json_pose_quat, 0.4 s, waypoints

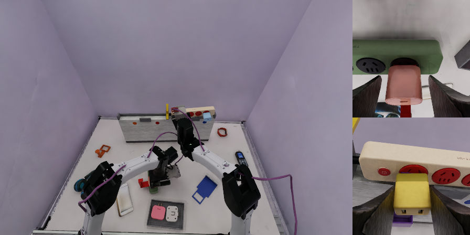R 536 -72 267, 100 4 -8, 6 -97 25, 41. L 266 84 55, -2 6 -100, -97 -23 0, 63. Camera -46 -24 880, 69 -1 -72, 1 -100 3
{"right": {"position": [0.536, -0.072, 0.267], "rotation": [0.075, 0.727, 0.107, 0.674], "gripper": 0.041}, "left": {"position": [0.266, 0.084, 0.055], "rotation": [0.018, -0.783, 0.621, 0.025], "gripper": 0.063}}

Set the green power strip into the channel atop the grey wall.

{"right": {"position": [0.537, -0.070, 0.262], "rotation": [0.072, 0.729, 0.114, 0.671], "gripper": 0.000}, "left": {"rotation": [0.018, -0.783, 0.621, 0.024], "gripper": 0.011}}
